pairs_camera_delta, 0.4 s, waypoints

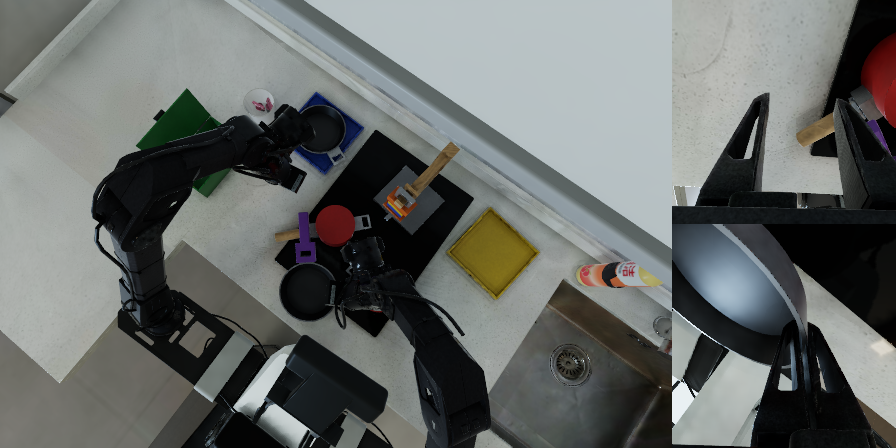R 0 165 809, -44 26 86, 89 21 40, 3. L -107 -97 797, 11 11 99, 88 46 -15, 36. Camera 900, 0 -17 -99

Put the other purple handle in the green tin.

R: position x=+0 y=+1 z=+0 rotation rx=+0.0 ry=+0.1 rz=+0.0 grip=-3 | L: position x=+15 y=+58 z=-15 rotation rx=-5.6 ry=-3.7 rz=-16.2 grip=+5
